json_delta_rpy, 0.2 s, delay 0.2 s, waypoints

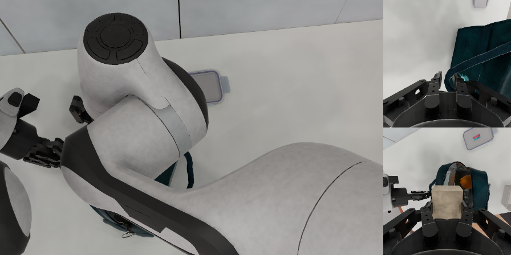R 391 123 272, 6 16 -99, -33 -93 -17, 52. L 399 241 80, -27 -65 -71, -11 -71 70, 24. Camera 99 20 1017, 35 -4 -93, -11 -99 0

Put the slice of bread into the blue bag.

{"right": {"position": {"x": -43.2, "y": -25.2, "z": -120.0}, "rotation": {"roll": 0.2, "pitch": 0.5, "yaw": 0.2}, "grip": 0.14}, "left": {"position": {"x": 0.6, "y": 0.4, "z": 0.4}, "rotation": {"roll": -0.2, "pitch": 0.1, "yaw": 0.4}}}
